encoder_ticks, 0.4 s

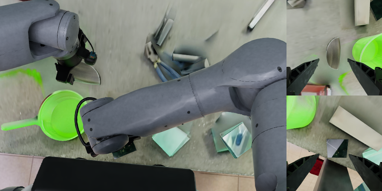R joints -31 -84 -28 -102 145 7 -71, 119 59 45, -10 -5 -99, 45 -89 -1, 78. L joints 28 -37 8 -102 1 41 -57, 324 196 81, -1 0 -100, -99 17 1, 78. Camera 93 -16 903, 19 2 -98, 9 -100 0
1693,1091,1731,882,3700,2131,1240,78,2370,1628,2136,884,2064,2512,1404,78

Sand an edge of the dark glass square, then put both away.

1707,1084,1716,885,3706,2126,1253,78,2378,1619,2136,896,2062,2507,1410,78
